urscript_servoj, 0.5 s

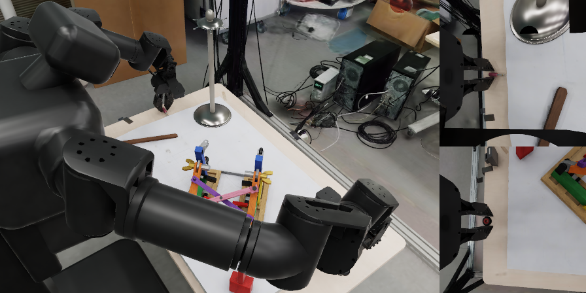R joints -79 -53 110 -70 -16 16 57, 508 -390 36, 0 0 -100, 100 1 0, 29. L joints -68 59 -98 -63 -10 10 -59, 456 524 -1, 2 25 -97, -100 7 0, 19. Camera -52 -630 977, 40 59 -70, 83 -56 0
servoj([-1.3856, -0.9223, 1.9262, -1.2290, -0.2809, 0.2749, 0.9989]) # right
rq_move(187) # right
servoj([-1.1906, 1.0244, -1.7108, -1.1014, -0.1701, 0.1786, -1.0324]) # left
rq_move(209) # left

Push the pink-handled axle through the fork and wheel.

servoj([-1.3904, -0.9247, 1.9245, -1.2391, -0.2822, 0.2824, 0.9996]) # right
rq_move(255) # right
servoj([-1.1912, 1.0340, -1.7062, -1.1190, -0.1709, 0.1865, -1.0313]) # left
rq_move(255) # left
